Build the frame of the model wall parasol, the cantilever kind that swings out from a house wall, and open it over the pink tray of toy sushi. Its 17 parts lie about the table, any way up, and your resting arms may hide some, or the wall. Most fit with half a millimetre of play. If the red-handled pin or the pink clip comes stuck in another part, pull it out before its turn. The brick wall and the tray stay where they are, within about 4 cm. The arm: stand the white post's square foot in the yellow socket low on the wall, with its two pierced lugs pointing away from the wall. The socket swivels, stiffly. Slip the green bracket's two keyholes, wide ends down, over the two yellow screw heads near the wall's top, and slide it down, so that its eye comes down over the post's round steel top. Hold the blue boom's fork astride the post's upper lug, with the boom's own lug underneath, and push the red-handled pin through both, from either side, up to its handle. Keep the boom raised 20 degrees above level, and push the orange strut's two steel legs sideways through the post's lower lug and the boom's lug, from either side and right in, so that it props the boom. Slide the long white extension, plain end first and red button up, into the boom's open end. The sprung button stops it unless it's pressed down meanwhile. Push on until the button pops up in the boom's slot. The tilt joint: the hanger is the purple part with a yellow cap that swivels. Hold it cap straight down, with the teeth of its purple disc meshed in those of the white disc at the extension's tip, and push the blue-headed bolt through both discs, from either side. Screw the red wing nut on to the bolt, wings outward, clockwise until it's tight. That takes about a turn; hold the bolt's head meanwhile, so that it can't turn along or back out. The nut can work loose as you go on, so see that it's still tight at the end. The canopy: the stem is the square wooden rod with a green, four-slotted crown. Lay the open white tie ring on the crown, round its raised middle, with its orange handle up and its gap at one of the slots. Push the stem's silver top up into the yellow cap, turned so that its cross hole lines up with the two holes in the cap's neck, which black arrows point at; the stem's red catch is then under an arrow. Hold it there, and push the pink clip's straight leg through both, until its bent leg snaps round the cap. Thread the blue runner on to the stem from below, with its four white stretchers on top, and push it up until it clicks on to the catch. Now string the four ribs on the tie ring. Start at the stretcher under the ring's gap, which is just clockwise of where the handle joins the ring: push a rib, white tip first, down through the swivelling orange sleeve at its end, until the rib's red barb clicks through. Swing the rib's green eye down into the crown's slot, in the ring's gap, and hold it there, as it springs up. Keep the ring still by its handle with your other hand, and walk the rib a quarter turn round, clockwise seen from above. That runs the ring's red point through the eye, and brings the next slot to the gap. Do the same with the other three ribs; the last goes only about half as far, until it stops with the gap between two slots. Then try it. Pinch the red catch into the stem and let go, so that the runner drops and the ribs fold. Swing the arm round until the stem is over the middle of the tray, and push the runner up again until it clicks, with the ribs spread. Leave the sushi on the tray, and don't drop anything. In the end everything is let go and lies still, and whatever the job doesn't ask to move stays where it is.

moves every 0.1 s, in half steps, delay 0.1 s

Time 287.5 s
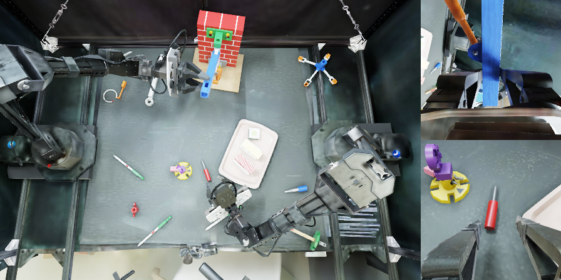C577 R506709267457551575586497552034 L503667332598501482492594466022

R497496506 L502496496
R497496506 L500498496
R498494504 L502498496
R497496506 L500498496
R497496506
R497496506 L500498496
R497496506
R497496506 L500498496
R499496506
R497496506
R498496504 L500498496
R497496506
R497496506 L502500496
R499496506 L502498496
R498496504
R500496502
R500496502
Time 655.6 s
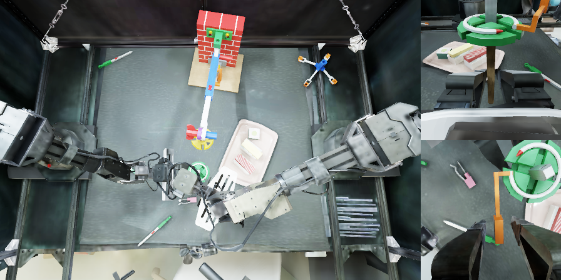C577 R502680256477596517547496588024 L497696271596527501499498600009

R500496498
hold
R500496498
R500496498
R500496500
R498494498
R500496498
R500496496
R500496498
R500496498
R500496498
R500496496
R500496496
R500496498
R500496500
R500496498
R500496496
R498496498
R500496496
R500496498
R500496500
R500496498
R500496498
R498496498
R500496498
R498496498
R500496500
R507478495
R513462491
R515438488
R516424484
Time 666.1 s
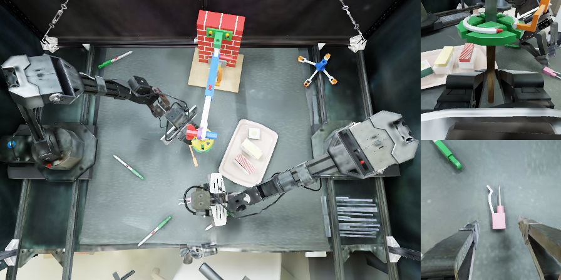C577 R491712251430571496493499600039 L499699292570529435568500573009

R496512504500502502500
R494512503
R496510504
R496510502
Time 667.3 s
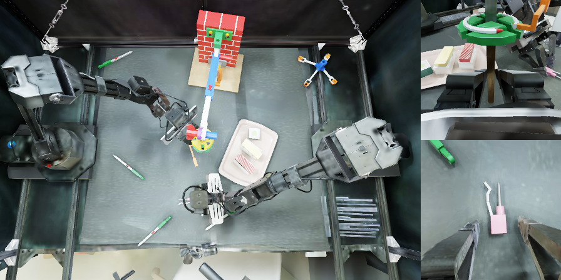C577 R489718251429570496494499600039 L499699292570529435568500573009

R502514500
R504512502
R500500500500500500500
hold
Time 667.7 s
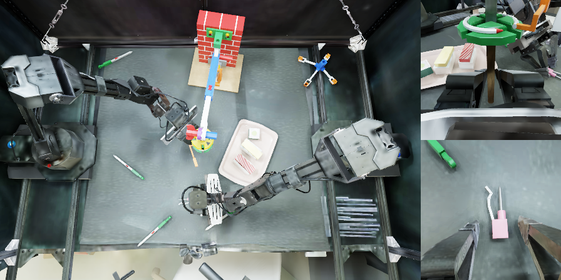C577 R488718251428570496494499600039 L499699292570529435568500573009

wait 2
R500502502500500500460
R500500500500500500460
R502502502500500500474
R500500500500500500485
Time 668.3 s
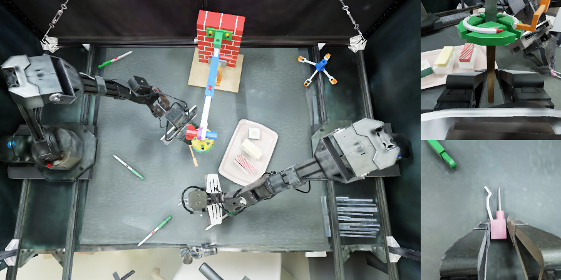C577 R488718251428570496493499600015 L499699292570529435568500573009

R502502500500500500485
R502502500500502498485
hold
hold
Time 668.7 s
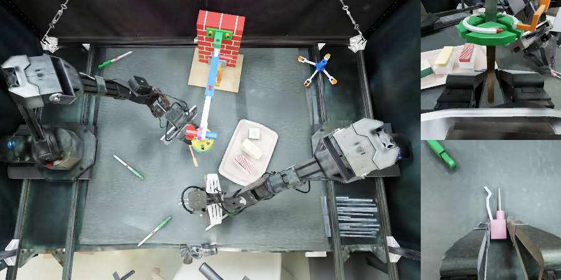C577 R488718251428570496494499600015 L499699292570529435568500573009

hold
hold
hold
hold
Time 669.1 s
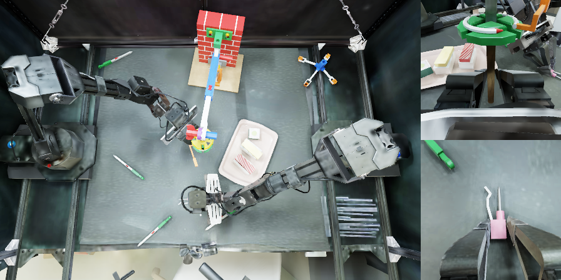C577 R488718251429570497495499600015 L499699292570529435568500573009

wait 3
R498484500
R498468496498500502490
R498450498
R496434496
R504418498496504504490
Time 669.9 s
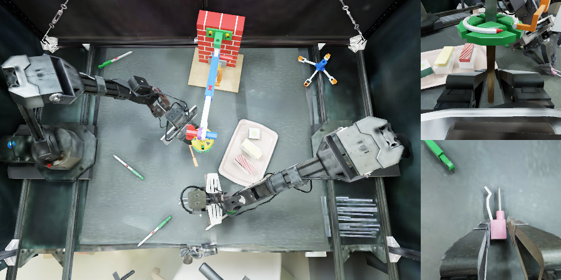C577 R488714252429571498494497600015 L499699292570529435568500573009

R512406497495508506490
R538398498495520510490
R566402499495530510490
R584410507497536512490
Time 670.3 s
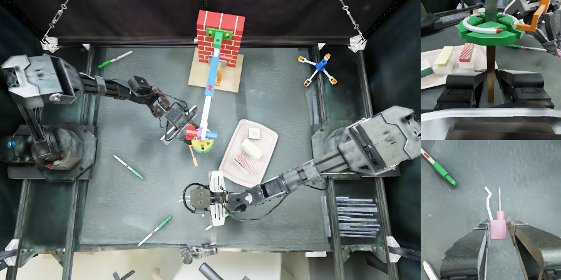C577 R493699253427568505505497600015 L499699292570529435568500573009

R587418513496538516490
R579426535500538518490
R570430546504534521490
R558434560508532523490
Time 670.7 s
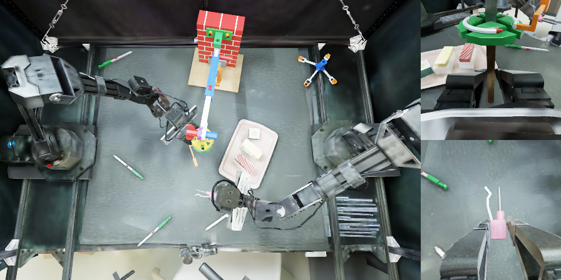C577 R506686257424560523528499596015 L499699292570529435568500573009

R549434568509532525490
R541436573513530528490
R534436576515528528490
R529442567515522526490
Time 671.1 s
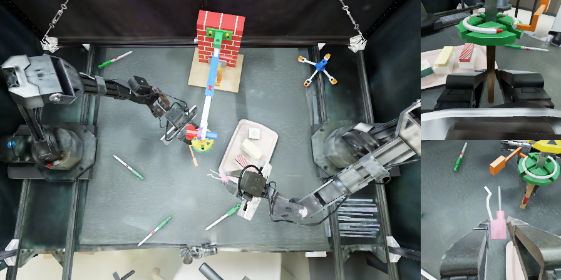C577 R513675270421546541546499589015 L499699292570529435568500573009

R524448561515518526490
R521456548512514521490
R520462538510512519490
R512478521507508511490
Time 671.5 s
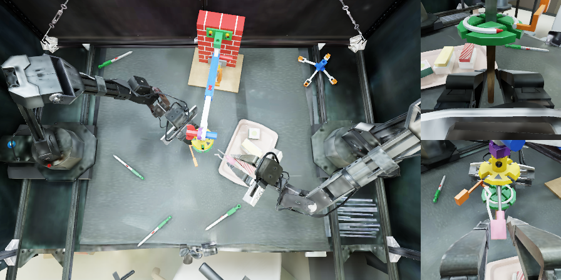C577 R517667279421532553556499583015 L499699292570529435568500573009

R505488509503502506490
R502496500
hold
hold
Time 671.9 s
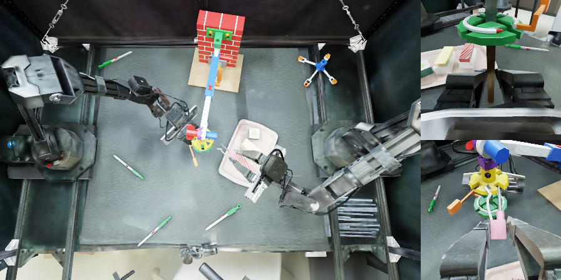C577 R517665281422530554557499582015 L499699292570529435568500573009

hold
hold
R500502496
hold
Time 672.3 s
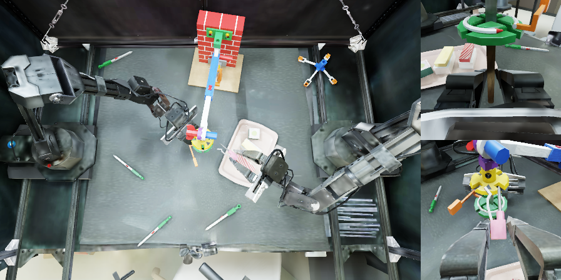C577 R518665280421529554556500583015 L499699292570529435568500573009

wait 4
L498496498
L495490491
L495486487500500498491
L495486489
L497484492500498496491
L497482490500498496491
